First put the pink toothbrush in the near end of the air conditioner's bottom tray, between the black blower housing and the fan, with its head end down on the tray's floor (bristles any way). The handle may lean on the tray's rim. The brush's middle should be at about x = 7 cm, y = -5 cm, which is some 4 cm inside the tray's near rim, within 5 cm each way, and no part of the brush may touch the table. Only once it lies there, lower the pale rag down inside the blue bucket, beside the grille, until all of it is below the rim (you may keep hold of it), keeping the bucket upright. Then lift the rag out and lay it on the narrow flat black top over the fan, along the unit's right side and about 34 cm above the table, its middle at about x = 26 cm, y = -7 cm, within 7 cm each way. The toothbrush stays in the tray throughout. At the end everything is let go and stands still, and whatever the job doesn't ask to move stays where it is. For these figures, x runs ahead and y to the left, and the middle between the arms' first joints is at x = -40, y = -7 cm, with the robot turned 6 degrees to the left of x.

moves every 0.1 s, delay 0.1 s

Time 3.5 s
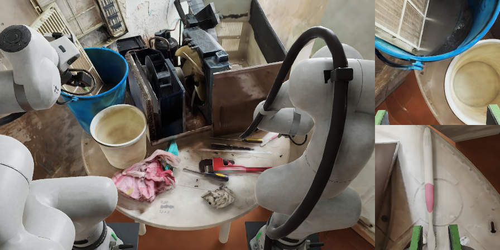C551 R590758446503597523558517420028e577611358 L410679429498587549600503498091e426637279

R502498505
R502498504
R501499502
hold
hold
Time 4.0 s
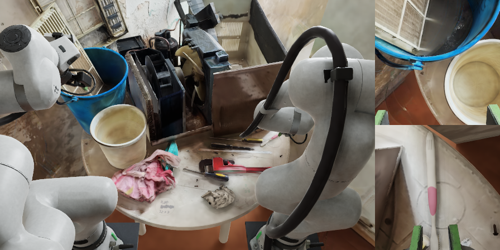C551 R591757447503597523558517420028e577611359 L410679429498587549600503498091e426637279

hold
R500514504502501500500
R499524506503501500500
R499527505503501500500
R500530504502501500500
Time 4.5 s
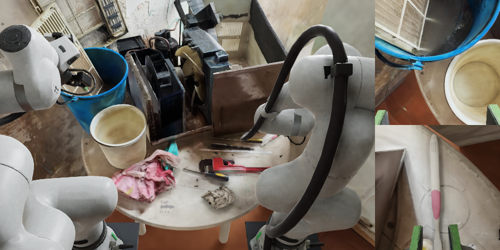C551 R590759449504597526557519420028e579612362 L410679429498587549600503498091e426637279

R500528505502501500500
R499524507502501500500
R499517507
R500514506502500499500
R501511506
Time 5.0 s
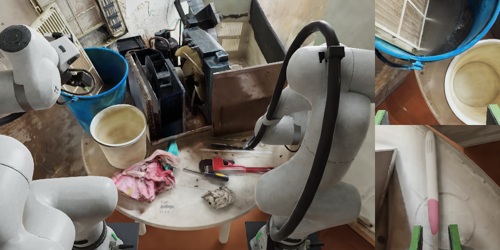C551 R590769450503596528556521420028e581616374 L410679429498587549600503498091e426637279

R501510504
R501508503
R502507503
R502506503
R502506503
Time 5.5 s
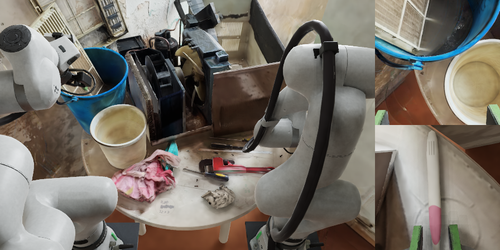C551 R590772451504596529557522421028e581619379 L410679429498587549600503498091e426637279

R502506503
R502505502
R502503502
R502501501
R502501500
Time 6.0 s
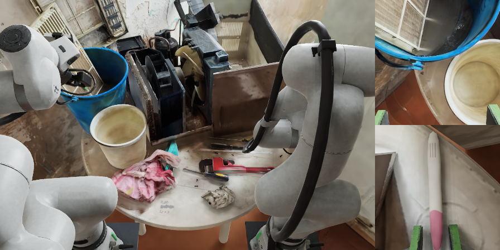C551 R590774452504595529557522421028e581620381 L410679429498587549600503498091e426637279

R502501500
R502501500
R502501500
hold
hold
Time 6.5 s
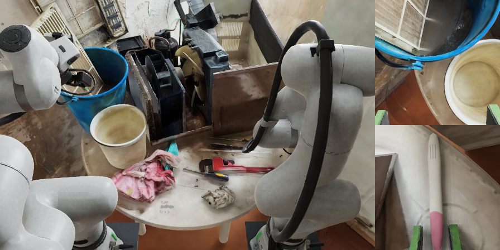C551 R590774452504595530557522421028e580620382 L410679429498587549600503498091e426637279

hold
hold
hold
R500502499500499500472
R499502499500499500472
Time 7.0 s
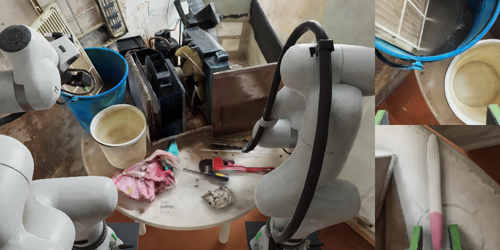C551 R590774452504595530556522420027e580620382 L410679429498587549600503498091e426637279

R499502500500499500476
R499501500500499500486
R499490496499500500490
R500479493498501501490
R497471484494504502490
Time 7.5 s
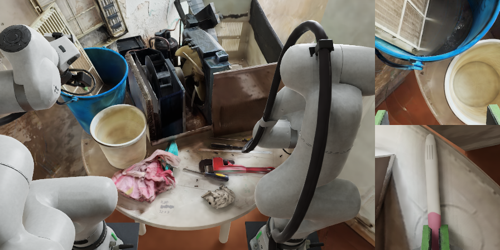C551 R590774452504595530556522420011e580620381 L410679429498587549600503498091e426637279

R494463474490508504490
R489459466487514505490
R485458459485517506490
R480465456486520504490
R476474455488522503490
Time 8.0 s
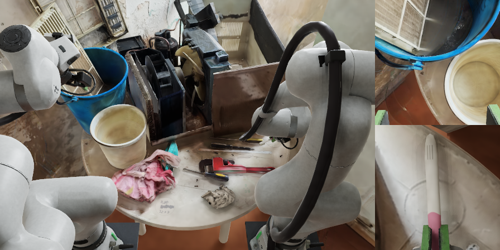C551 R587767445502599515544512411011e579614369 L410679429498587549600503498091e426637279

R472484457490524501490
R471492459491525498490
R473500462494525494490
R475505465496524489490
R480511468500521486490
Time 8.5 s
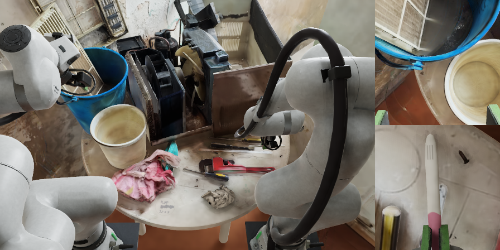C551 R574766432505600502512501401011e576612361 L410679429498587549600503498091e426637279

R485515471502519484490
R493515479503514487490
R498515485502511491490
R503513492501507494490
R506511497501504496490
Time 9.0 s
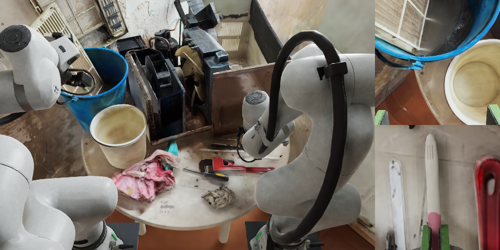C551 R568771425518598502496502400011e574612364 L410679429498587549600503498091e426637279

R506506501501502497490
R506502503
R506500503501501498518
R506499502501500498518
R506499501501500498517
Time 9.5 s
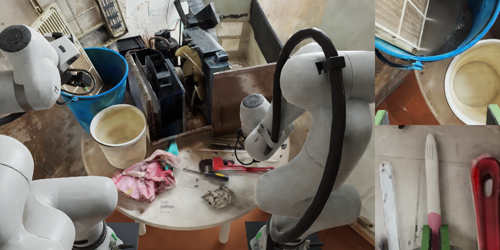C551 R568774424519598501494503400016e575613367 L410679429498587549600503498091e426637279

R506499501501500498507
R505498501
R503498501
R501498500
R500498500
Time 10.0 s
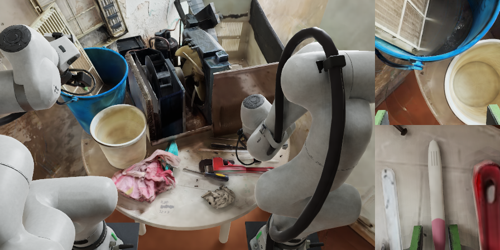C551 R570774425520598502494503400028e576614368 L410679429498587549600503498091e426637279

R501498499
R501498499
R501498500
R508493499497500506500
R514488499494500512500
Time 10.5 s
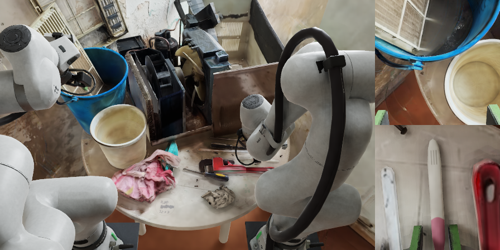C551 R570774425520598502494503400028e576614368 L410679429498587549600503498091e426637279

R520487498493500518500
R524486496495499522500
R527489494498499525500
R528491493500499526500
R522493493501498520500
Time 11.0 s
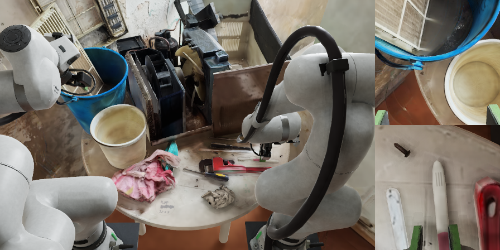C551 R575772425500600493491493401028e577613365 L410679429498587549600503498091e426637279

R522494494503498520500
R520495496504499518500
R518495499505499516500
R512495501504499511500
R510496502504500510500
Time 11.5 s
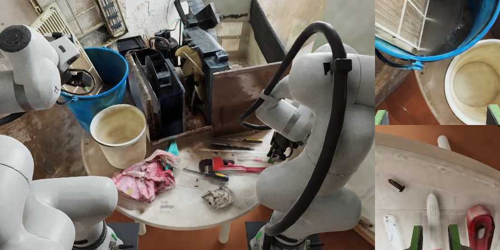C551 R582771423478597496493494400028e579612364 L410679429498587549600503498091e426637279

R509497501503500510500
R510498501503500511500
R512499501503501511500
R513500502504501511500
R511502502503501508500
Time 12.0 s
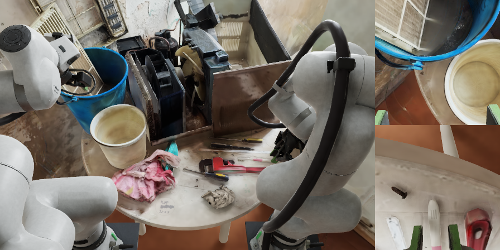C551 R585769423467594498495496400028e581612364 L410679429498587549600503498091e426637279

R508503502502501506500
R505503502501501503500
R503503502
R503503501
R502503501
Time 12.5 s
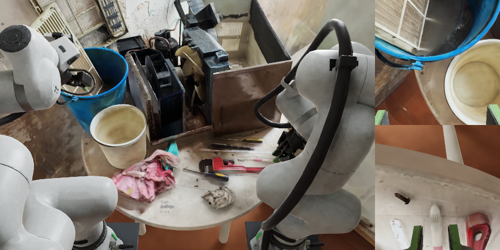C551 R586769423462593499495497400028e583613364 L410679429498587549600503498091e426637279

R502503501
R502502501
hold
hold
hold
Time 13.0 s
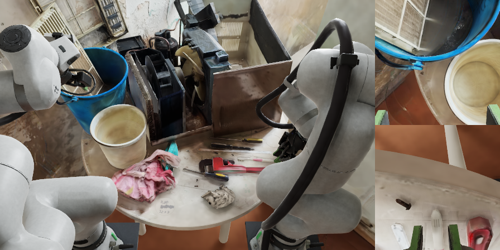C551 R587770424461592500494498400028e584613365 L410679429498587549600503498091e426637279

hold
hold
hold
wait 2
R501503499501500500500
R501507498501499500500
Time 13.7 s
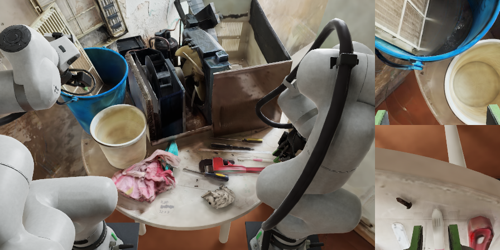C551 R587770424461592500494498400028e584613366 L410679429498587549600503498091e426637279

R501510498
R502512497
R503512498
R504511500
R504508501
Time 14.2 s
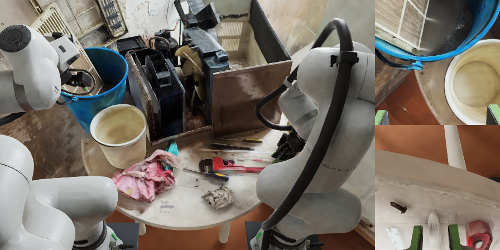C551 R586772423459591500495498400028e584614367 L410679429498587549600503498091e426637279

R504506502
R504505502501500498472
R504504502501500498472
R504504501500500498476
R503503501500499498486
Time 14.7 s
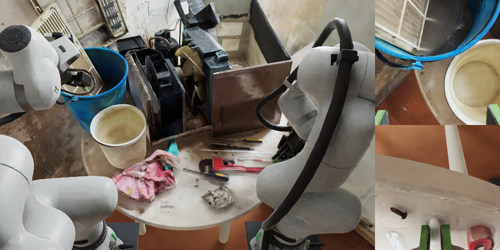C551 R587773423460591501494498400012e585614369 L410679429498587549600503498091e426637279

R502503501500499499492
R502503500500499499492
R502503500500500499492
R502503500
R501503499
R501503499
R501503499
R498489499
R495476499499501499492
R487459499498504498492
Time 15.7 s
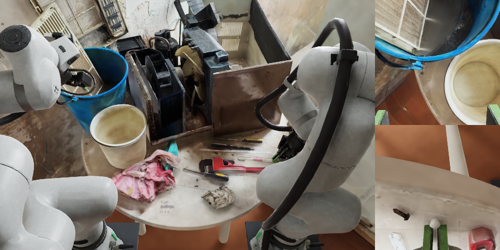C551 R587773423461592501495499400009e584614367 L410679429498587549600503498091e426637279

R478442498498506497492
R463432495497510497492
R452429489497513496492
R448439484496515496492
R450450481495515495492
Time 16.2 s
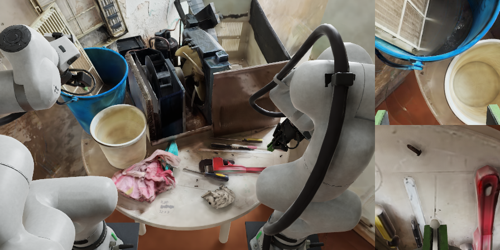C551 R578757428464593502485496401009e576610353 L410679429498587549600503498091e426637279

R455460480495516496492
R470473481495512497492
R470478483495513497492
R467479486494515498492
R461479487494517498492
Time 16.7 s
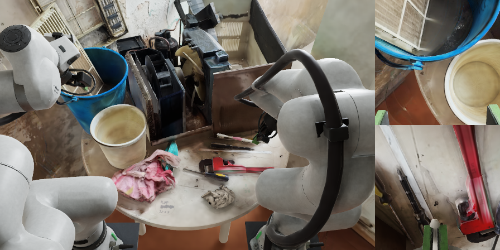C551 R562746427469595504470494405009e567610334 L410679429498587549600503498091e426637279

R456480489494519498492
R453482490493521499492
R462485490494518499492
R461488493494520500492
R460490495493522500492
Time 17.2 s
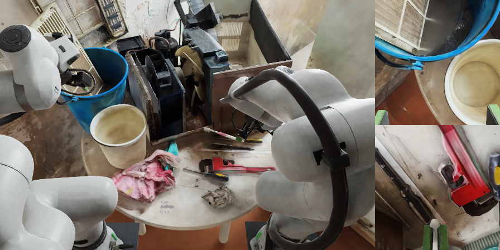C551 R546742426472596504450489414009e563611328 L410679429498587549600503498091e426637279

R469492496494518500492
R466495499495520501492
R463497502495522501492e487503499
R471498502496518501492e488502500
R468502508496519501492
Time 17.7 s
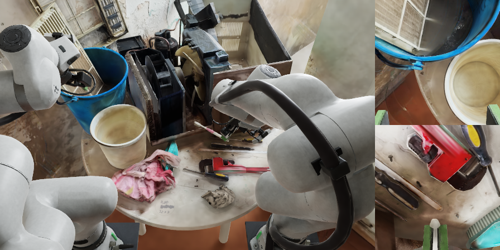C551 R533741427472596505432484429009e561612327 L410679429498587549600503498091e426637279

R468505515497522502492
R475506515497519503492
R472510518498519504492
R473512521498519504492
R477511519498517504492
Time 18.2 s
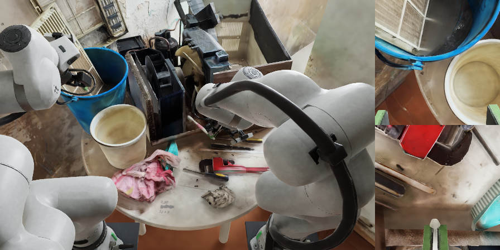C551 R521742431472595511419482445009e559612332 L410679429498587549600503498091e426637279

R478512518498515504492
R482512517499513503492
R485511515499511503492
R488511512498508502492
R492511510498506501492
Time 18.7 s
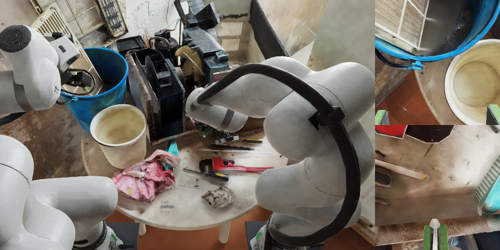C551 R513747437471594516411480458009e560611346 L410679429498587549600503498091e426637279

R495510509498504501492
R497507507499503500492
R498506506
R498506505
R498506505
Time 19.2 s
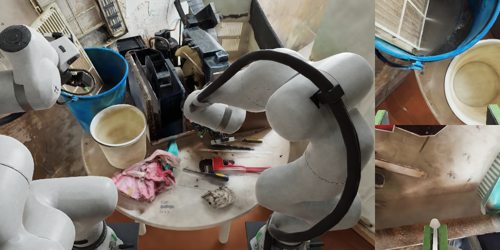C551 R512750440471594517410479461009e563611354 L410679429498587549600503498091e426637279

R498506505498502500492
R499504504
R500502503
R501500502499502500522
R501500500499502500522
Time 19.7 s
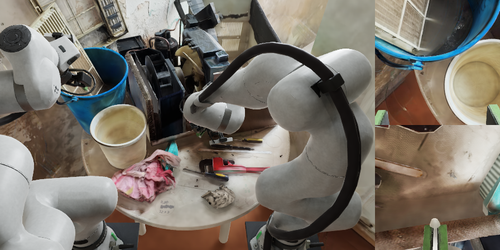C551 R511752441470594516410478462009e564612359 L410679429498587549600503498091e426637279

R501499500499501499521
R501499499500500499511
hold
hold
R502499499
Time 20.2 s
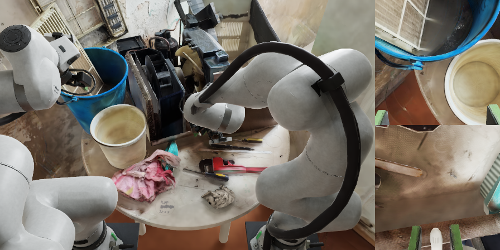C551 R511752441471594516410478462031e564612359 L410679429498587549600503498091e426637279

R502499499
R502499499
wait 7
R501500498
hold
hold
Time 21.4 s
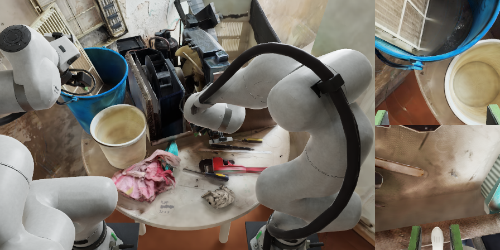C551 R511752441471594516410479463031e564612358 L410679429498587549600503498091e426637279

hold
hold
hold
R501493496 L513506495498503500500
R502485493 L526512490497506500500
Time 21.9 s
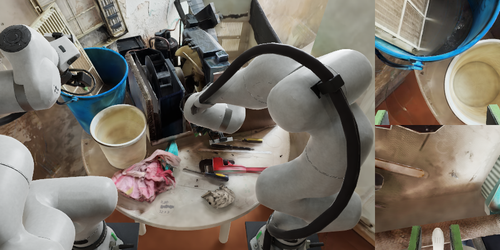C551 R511752441471594516410479463031e563612357 L410679429498587549600504498091e426637279

R503477491 L539518486495509499500
R503479493 L535515486496508499500
R509475490501498498540 L538515483496509498500
R515472487500495497540 L540516481495509498500
R520468485500493497540 L546518479494510498500
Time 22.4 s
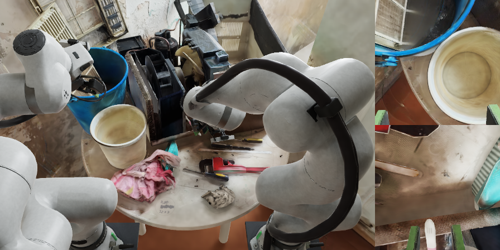C551 R512746437470594514411477461039e560611346 L419685427501589545599504490091e423638278

R517473489501495497540 L537514482496508499500
R519473490501493497538e488508451 L538514482496508499500
R521475489500491497528e490509456 L539516480495508499500
R526474489500490496517 L544518478494510499500
R523480494500493497508 L536514482495507499500
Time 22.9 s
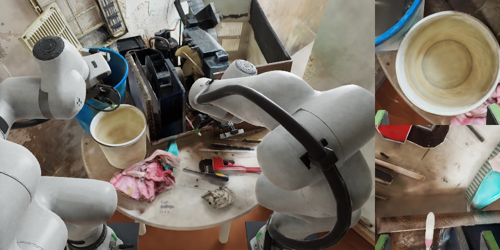C551 R517736433471595510415479452087e556613329 L432691422505592539598504478091e419639277

R527482496500491495500 L537515482495507499500
R531485496499489494500 L539516481495508499500
R535484497499486494500 L544519479494509499500
R529488499499490495500 L535515482495507499500
R530488500499489495500 L536516482494507500500
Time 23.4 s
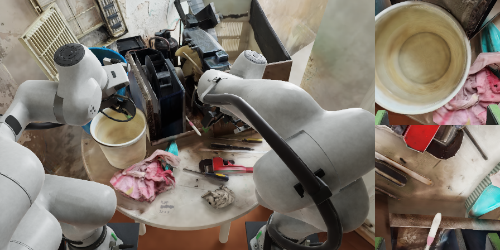C551 R525730430474597506421483441091e554615320 L445697417509594534595503468091e413639278

R531487500499487494500 L538517482494508500500
R534485500499485494500 L544520480493509500500
R528487503500489495500 L536516484494507500500
R528486503500488495500 L537517485494507500500
R530485502500487494500 L539519485494507500500
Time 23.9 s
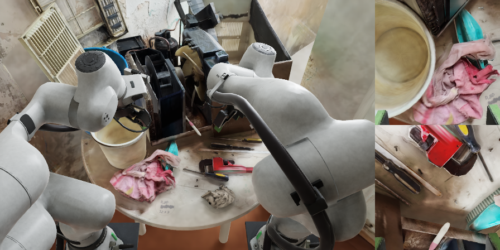C551 R534725428479598502430486430091e554616316 L457703411511596528591502458091e408637281

R534483502499485494500 L544521484494508501500
R528486503499489495500 L536516489495506500500
R529486503500488495500 L537518489495507500500
R531486503500487495500 L540519489495507500500
R535484502500485494500 L545521487495508500500e507474530
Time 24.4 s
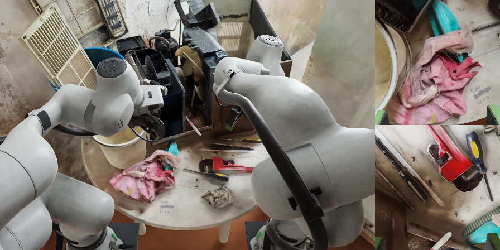C551 R543720427485599499444491418091e554617314 L469710406511597520586501448091e407631287

R529487503500489495500 L538516490496506500500e508478525
R530487504500489495500 L538518490496506501500
R531487504500487494500 L540519489496507501500
R536486504501485494500 L545523487495508501500
R530488504500489495500 L537518489496506500500
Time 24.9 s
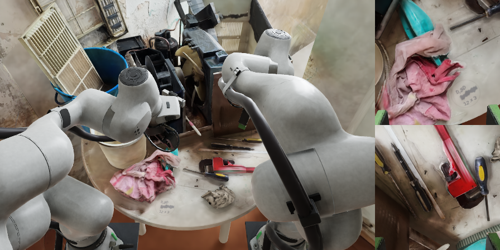C551 R551716426490600498456494410091e554618312 L480717402510598516581501441091e408625294

R531489505501488496500 L539520488495505500500
R533489505501486495500 L541521488495506500500
R537488506501485495500 L545524485495507501500
R530491505500489496500 L538519488496505500500
R531491506501488496500 L539521487496505500500
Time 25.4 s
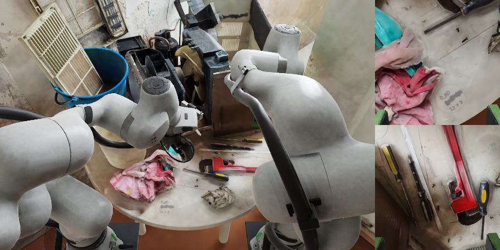C551 R560712427495600499472498404091e555618311 L491725397509599511575500434091e413618305

R533491506501486495500 L541522487495506500500
R537489507501484495500 L545525485495507501500
R531491506501488496500 L538520487495505501500
R532491506501488496500 L539522487495505501500
R534491506501487495500 L541523487496506501500
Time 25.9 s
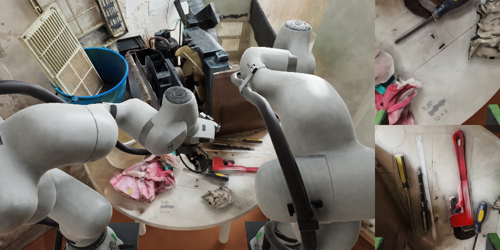C551 R569709427498600501488501401091e556618310 L502733393507600506570499428091e421613317

R538490507502485495500 L544526486496507501500
R532492507501489496500 L535521489497505501500
R533492507502488496500 L535524490497505502500
R535492508502487496500 L535526492497505502500
R537491508503485495500 L537529491498506502500
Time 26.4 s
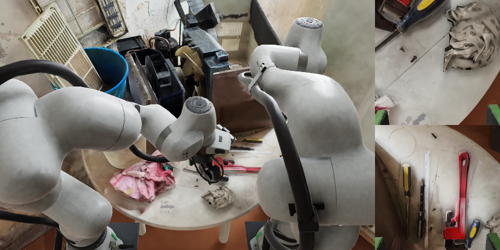C551 R578706427501600503504503400091e557619309 L513741387505600501564498423091e430610329

R532493509503488496500 L532524494498504501500
R524496509502493496500 L529523495498503501500
R518499509502496497500 L525520497498503501500
R515500509501498497500 L523518498
R514501509501499497500 L521516498499502500500
